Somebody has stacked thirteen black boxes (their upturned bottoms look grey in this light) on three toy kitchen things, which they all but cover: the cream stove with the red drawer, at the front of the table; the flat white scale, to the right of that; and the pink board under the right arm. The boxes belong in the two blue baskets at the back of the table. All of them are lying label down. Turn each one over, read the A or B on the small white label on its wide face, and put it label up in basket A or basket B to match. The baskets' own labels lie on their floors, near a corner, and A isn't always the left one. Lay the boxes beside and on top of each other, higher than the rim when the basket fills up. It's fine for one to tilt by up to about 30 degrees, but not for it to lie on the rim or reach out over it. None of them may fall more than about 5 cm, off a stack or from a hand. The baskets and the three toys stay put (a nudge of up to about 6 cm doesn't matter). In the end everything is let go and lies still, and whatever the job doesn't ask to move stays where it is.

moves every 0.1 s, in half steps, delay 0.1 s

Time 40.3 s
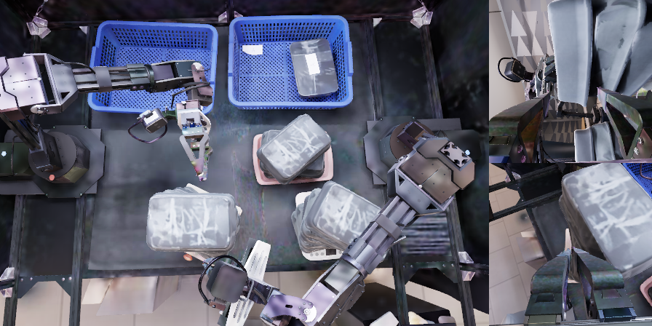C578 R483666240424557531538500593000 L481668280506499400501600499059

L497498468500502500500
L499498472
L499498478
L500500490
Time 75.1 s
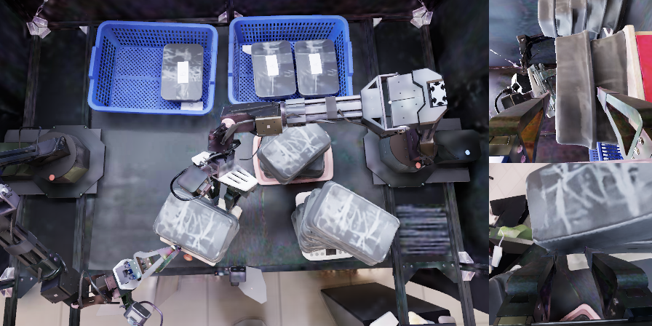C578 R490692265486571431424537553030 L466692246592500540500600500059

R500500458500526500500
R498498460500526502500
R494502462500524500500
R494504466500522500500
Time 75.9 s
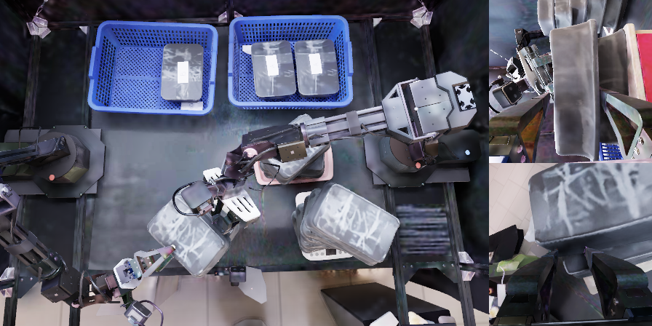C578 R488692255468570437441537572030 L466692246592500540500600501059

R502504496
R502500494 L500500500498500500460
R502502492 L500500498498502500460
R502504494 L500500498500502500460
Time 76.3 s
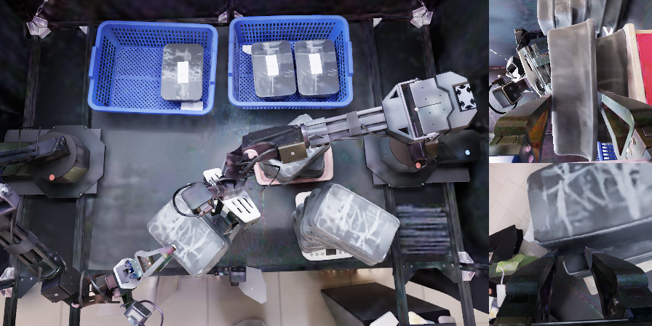C578 R488692255467571437442537572030 L466692246592500540500600501048

R502502496 L500500498500502500460
R502500496 L500502500500500500460
R502502494
R500500496
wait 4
R502502496
hold
hold
hold
R506496504 L490484498
R512492511 L480470491
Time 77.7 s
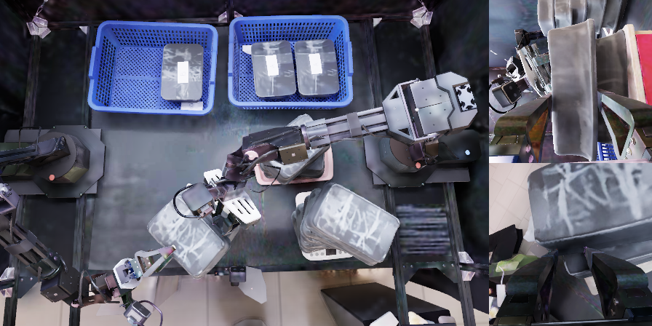C578 R488692255468571437441537572030 L466692246592500539499600501048

R523486523 L456450508484490493490
R529482533 L433438521470480489490
R532474547502504502500 L424442541441470473490
R533470560506510500500 L429452557420464460490
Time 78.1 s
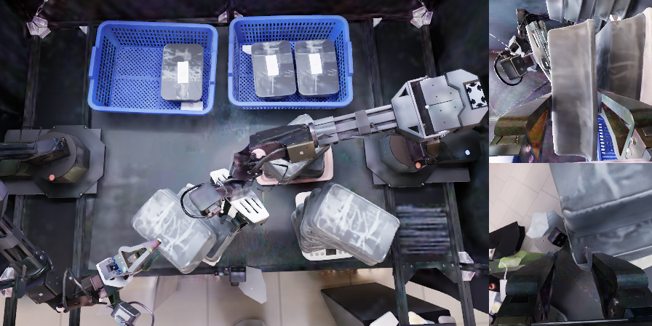C578 R493690255469571437440537571030 L458685250587501548505599488048

R537458570510518498500 L445462570412462452490
R543452576514524497500 L459468574412462450490
R546450580516528499500 L482472589412464452490
R546452582518530499500 L501470610412462452490
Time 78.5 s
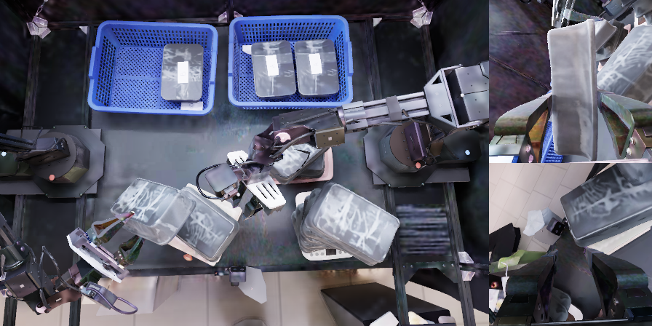C578 R500682264464574444448534578030 L448678263575510565541571443048

R546452582518532501500 L532470626420470462490
R544452584518534501500 L552472628425478471490
R544452582516534503500 L572472625433488477490
R544454582516534503500 L581474620437492479490
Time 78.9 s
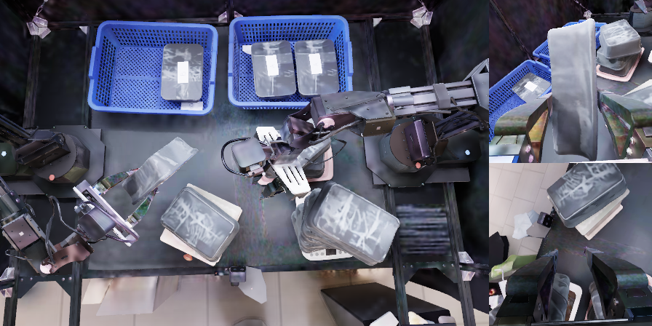C578 R509671275454578458463526589030 L454673285566529569566523428048

R540460580514534503500 L591474610437492477490
R539462574514534503500 L597476604437492475490
R531470567512530503500 L606472589427482467490
R525474561510528502500 L613470573420474460490
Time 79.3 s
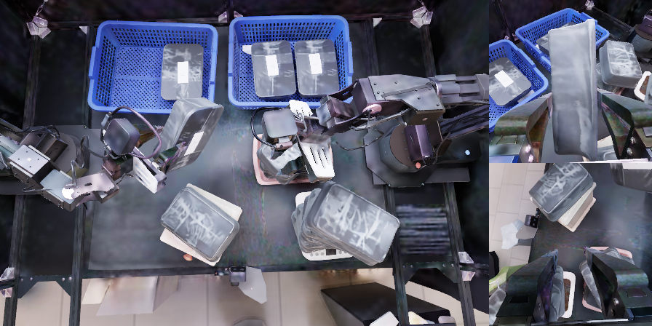C578 R518661286445579472480519596030 L469669306565547559573482434048

R520486551508522500500 L600474549418468460490
R514490545506520500500 L587482528418468460490
R508496540506516500500 L564488507435474469490
R504500536506514498500 L546490500451482478490
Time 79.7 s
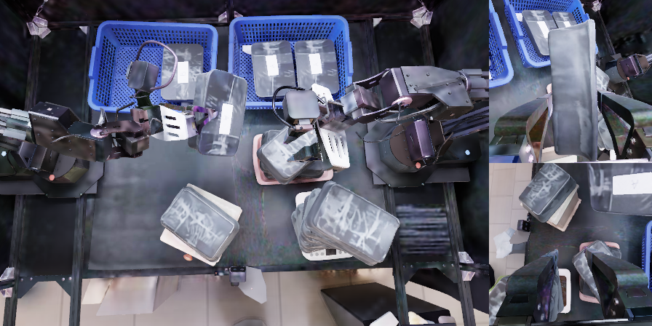C578 R522655291440577481490516598030 L483666316566559547574438474048

R499508530504512496500 L538492498461486484490
R495510522504508496500 L538490500463486484490
R493512520504506498500 L528490499478492489490
R491512518502506498500 L520492497492498494490
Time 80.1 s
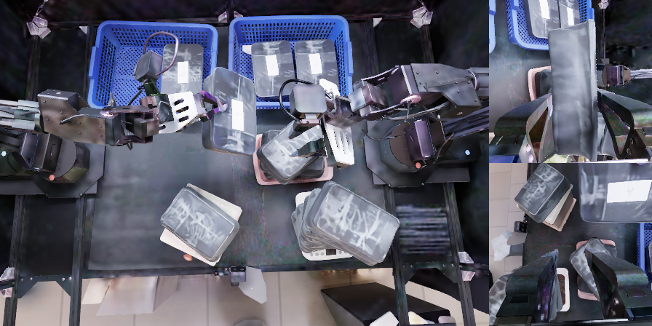C578 R524654293439577484493515599030 L488666316566564539569428502048

R491512518502506496500 L516492493
R489512518502506496500 L514494495504506498490
R491514514 L514492497504506498490
R494508508 L514492495504506498490
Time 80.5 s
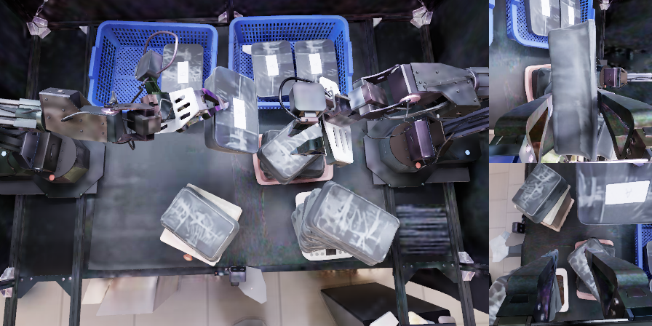C578 R523654294439578485494515599030 L489665316567564538568427505048

R496506506 L510492496504504498490
R498504500 L506496498
hold
hold
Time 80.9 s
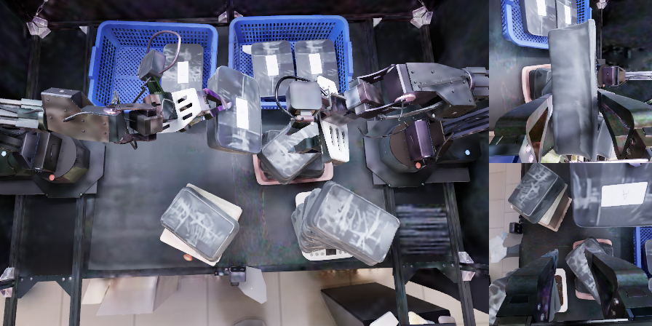C578 R523655295440578486495514599030 L490665316568563538567426503048

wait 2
R496506498500496500500 L512504511
R492512494500492498500 L525510523
R488518489500490496500 L546522552498498502490
R487524487498488494500 L563530577496494504490
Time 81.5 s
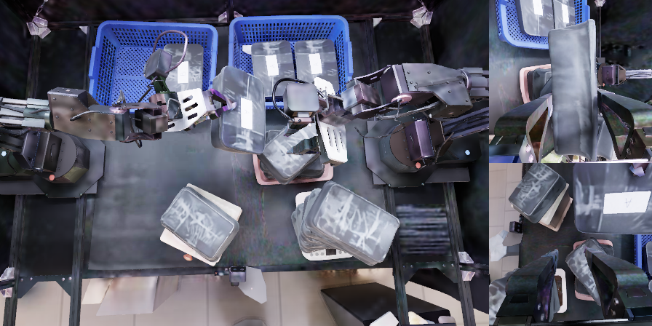C578 R522657295440579485493514599030 L494666318568563537568426501048

R481532483498484494500 L580536596494494502490
R477536481498480494500 L587540604494494500490
R473546475496476492500 L591540608494496498490
R469550471494474492500 L591538606494498496490
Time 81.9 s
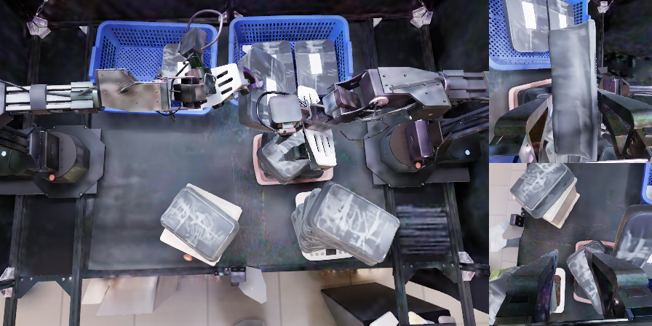C578 R518663292446581478484515597030 L508673333566565537569428503048

R465554466492472492500 L593538608494498492490
R466552464490470494500 L593534608496498490490
R464548464488470495500 L591534608499500488490
R461548466488470497500 L591534606499500488490
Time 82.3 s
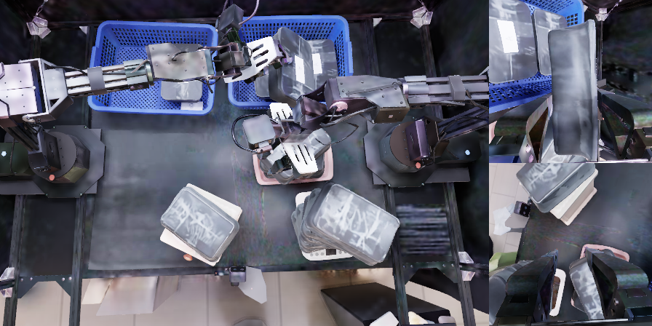C578 R512674286456583467468520592030 L526682351568564536568427503048

R460544464486472499500 L586534602501500486490
R460542464486472499500 L582536594501500484490
R460542464486472501500 L563542569501500486490
R462540464486472503500 L546544544501500488490
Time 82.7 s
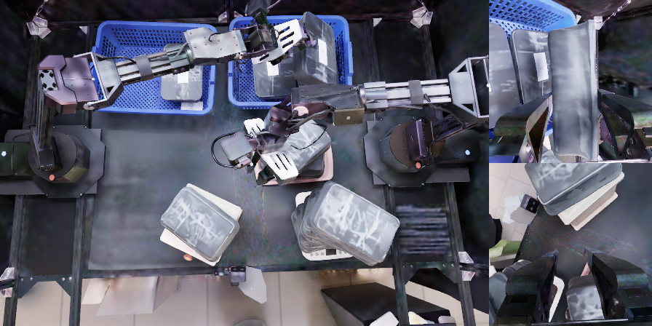C578 R506685281466582454452527584030 L541693367572560535564423500048

R464534464484474503500 L529542523500500492490
R463532468484476503500 L520538511500498494490
R467526471486478505500 L512528507500498494490
R471522473486480505500 L510520504500498494490
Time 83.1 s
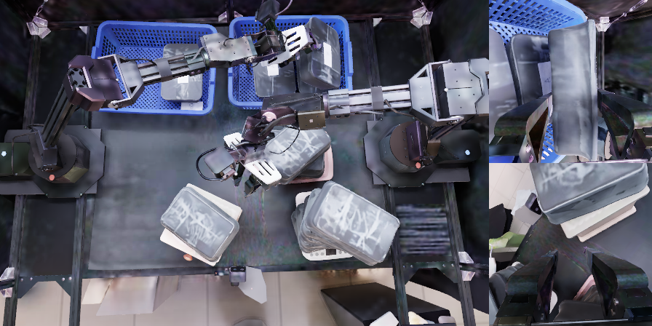C578 R500695276474578443440533573030 L547705371573559536563422500048

R475514475488484505500 L506508502500498494490
R477510479488486507500 L502504502
R483502481490488508500 L500496502
R487498485492490506500 L498500500
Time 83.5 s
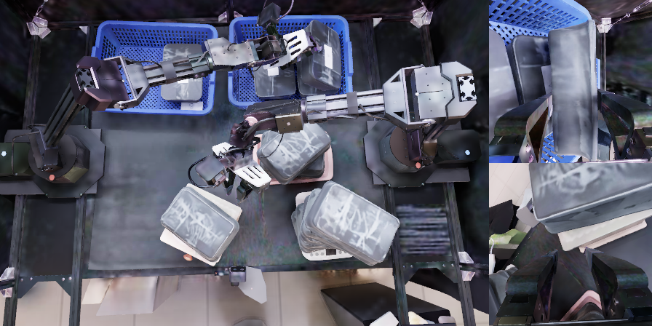C578 R495701272479574437433536565030 L548709372574557537561421499048

R487494487492492506500 L496500498496498498514
R489492487494492508500 L496498498496498498512
R492486490496494506500 L496498498496498500510
R496480494496496506500 L496492500
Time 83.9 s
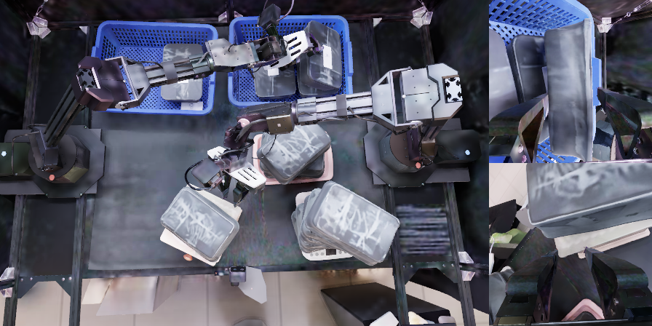C578 R494704271481572434430537561030 L549710372574557537561421499058

R498478494496498506500 L492490500
R498478494498498506500 L490482500
R498480494 L474482501
R498478496 L460474502
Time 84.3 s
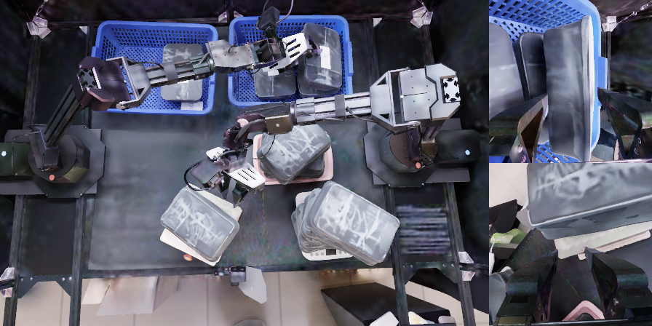C578 R493704271481572433430538561030 L547713372573558536563422500059

R498480496 L454454502
R500484496 L450442508500498494500
R500486500 L451426512500498494500
R498486500 L457418512
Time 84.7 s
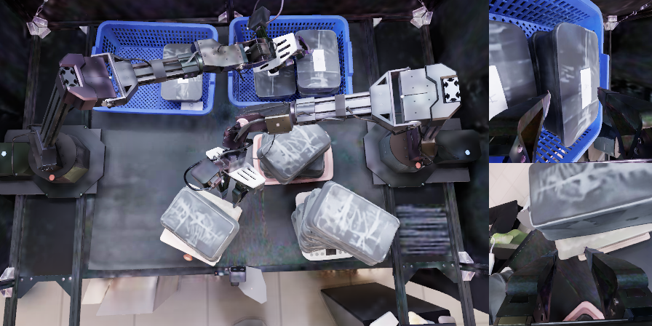C578 R493703270480571433429537560030 L541709371573558535562422500059

R500490498 L468422509
R500496500 L472436507
L480456505
L486468507
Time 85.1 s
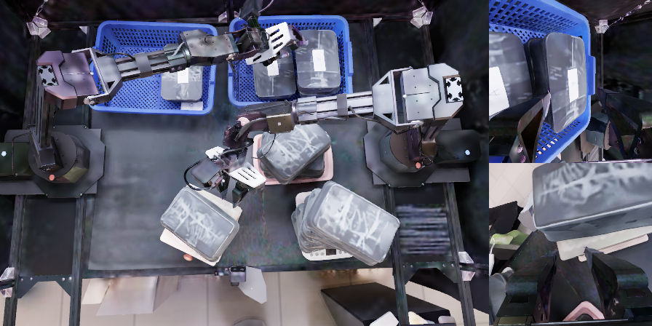C578 R493702270480571433429536560030 L537700371574557535561421500059

L488478507
L490482508
L490480508
L490478508
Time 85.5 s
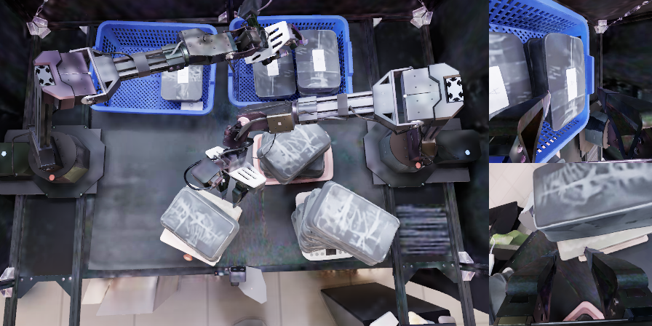C578 R493701270480571433429536560030 L536699371574557535561421500059

L492486506
L496492502
L498496500
hold
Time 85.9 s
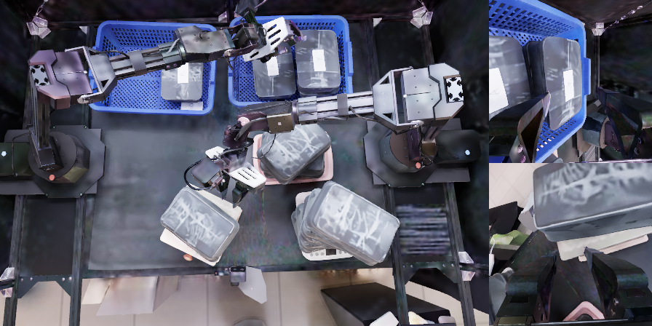C578 R493701270480571433429536560030 L535697372574557536561420500059

hold
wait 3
L481496483494494500500
L464492464490490502500
L444488443486488501500
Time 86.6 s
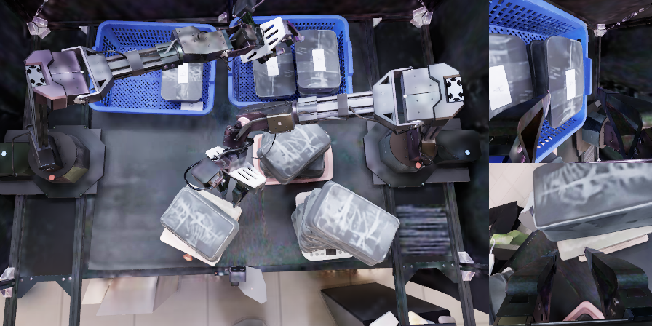C578 R493701270480571433429536560030 L533697371573558536561421504059

L437488423482486501500
L420488404480484499500
L407492396478482501500
L397492389482484501500
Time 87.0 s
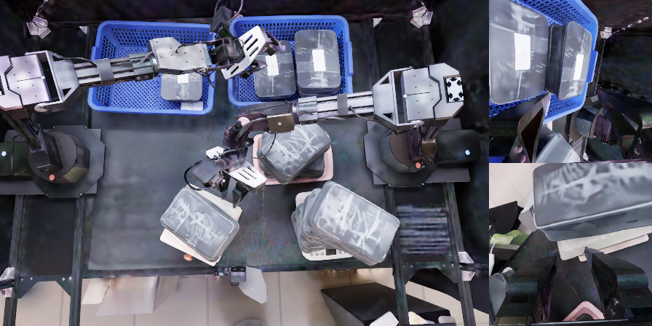C578 R493702270480571433429536560030 L519693359570561537558421522059

L395494387484484501500
L395498385490488502500
L395502385496492502500
L397504385506500502500
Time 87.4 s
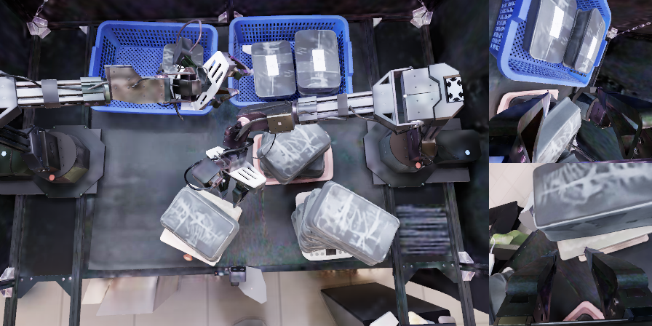C578 R493702270480571433429536560030 L501688340568563538552423537059

L401504385514508505500
L405506384528518507500
L407510382538524510500
L413510378552536510500
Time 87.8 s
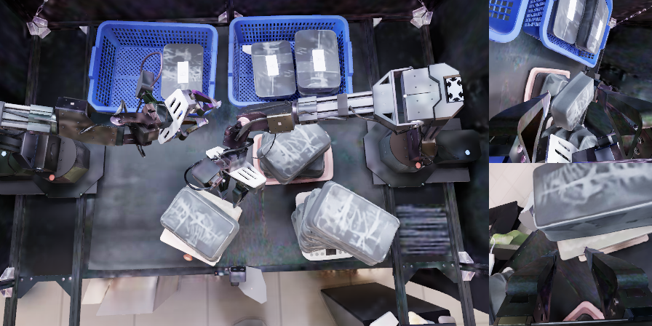C578 R493702270480571433429536560030 L482685319570559540552419527059

L419514376559544513500
L431518377573554513500
L439520377583558514500
L449522378594562512500
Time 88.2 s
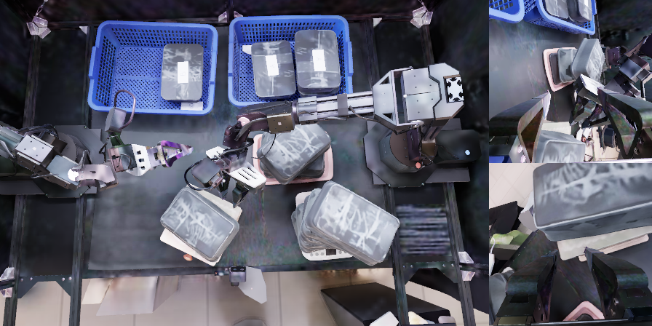C578 R493702270480571433429536560030 L468685296579548538557420482059

L455522380600562510500
L463524384606556509500
L467524388608554505500
L473528397610548503500
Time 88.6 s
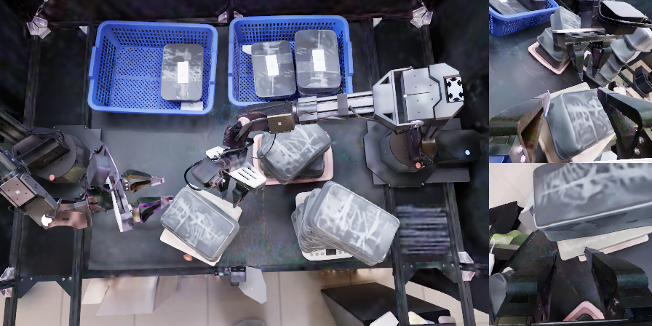C578 R493701270480571433429536560030 L460686275590532529542452423059

L474530403610544503500
L478534411612536501500
L482530413612532501500
L488534417612526501500
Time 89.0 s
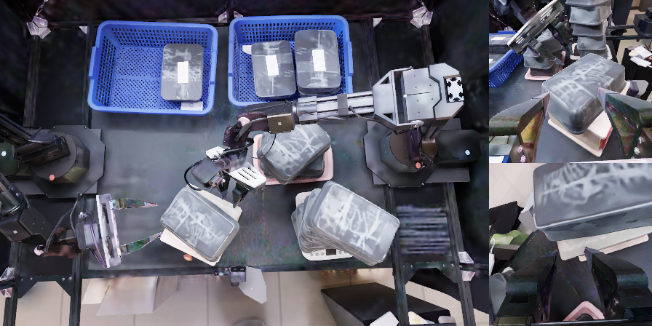C578 R493701270480571433429536560030 L455691260596518520517516403059

L489536421610524499500
L493542426610520501500
L495546430612516501500
L503546440608510501500
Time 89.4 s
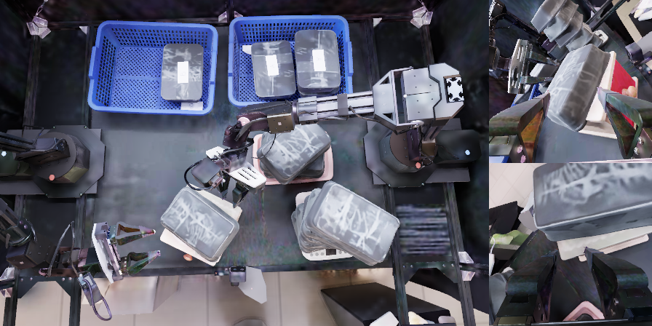C578 R493701270480571433429536560030 L454696247599508515503577436059

L510546448602508501500
L526538463580504500500
L539532476562502499500
L544522492534498500500
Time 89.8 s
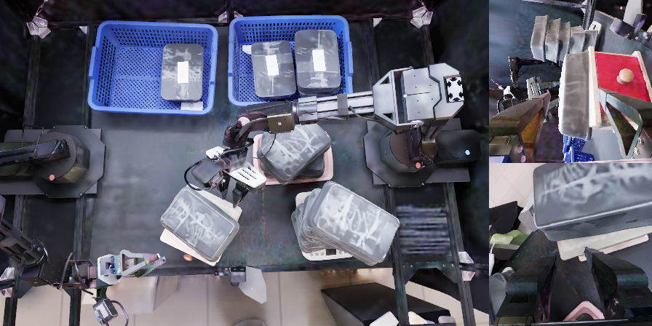C578 R493702270480571433429536560030 L456702239599502512499599490059

L544514502514498499500
L526510499
L512512501
L502512498
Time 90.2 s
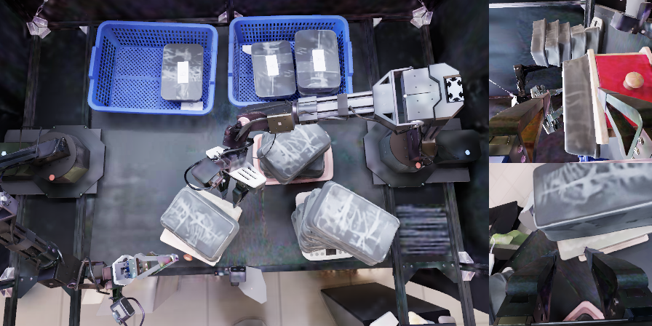C578 R493702270480571433429536560030 L463703239599501513499600500059

L500512498
L500512498
L500510498
L498506498
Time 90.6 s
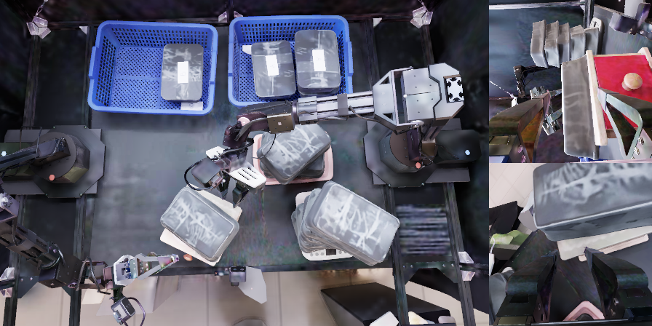C578 R493702270480571433429536560030 L463703239599501513499600500059

hold
hold
hold
hold
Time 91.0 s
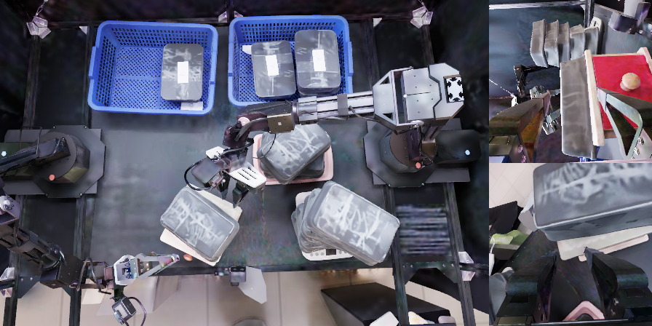C578 R493702270480571433429536560030 L463704239599501513499600500059

hold
R494504490 L492504498
R491510482 L486510493
R483514469 L488506493
R478520463 L492504496
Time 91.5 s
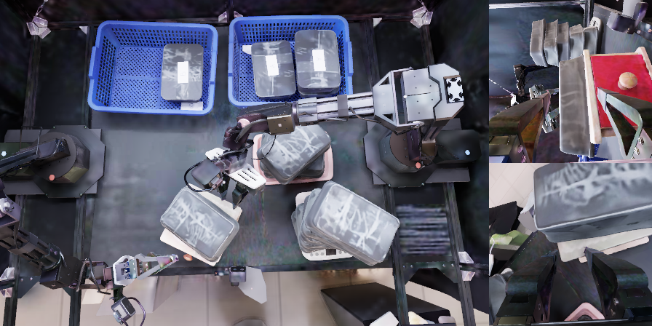C578 R493702269479571433428536560030 L462705239599500514500600500059

R476516459498512498500 L496502498
R476508457498522498500
R478506457498526500500
R484508455500526500500
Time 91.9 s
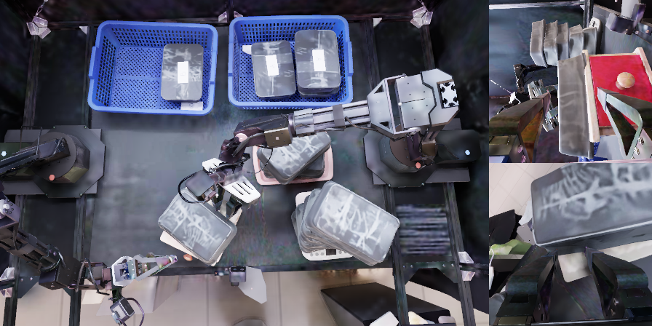C578 R489703263474571434434537565030 L462705238599500514500600500059

R484502457500528500500
R480496459500528502500
R480496461502526502500
R478494465502526502500
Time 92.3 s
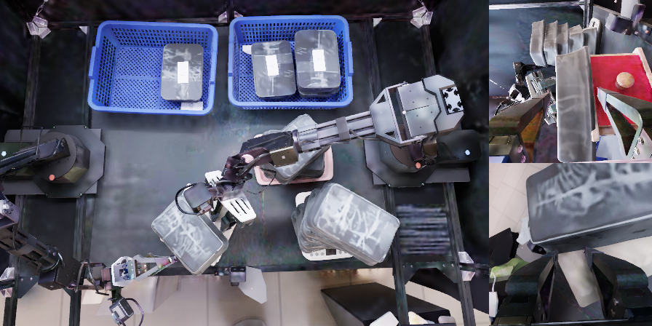C578 R485705256464571439447538576030 L461705238599500513499600500059

R477492467502524502500
R477492471502522504500
R477492475502516504500
R479490477502512506500
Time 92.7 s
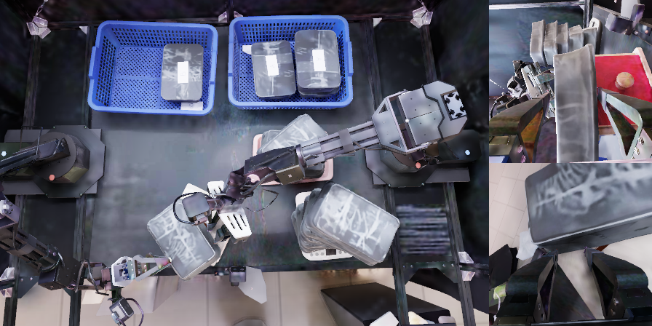C578 R483705250456571446459538583030 L461705238599500513499600500059

R483492485500508504500
R488496491
R490498498
R490500498
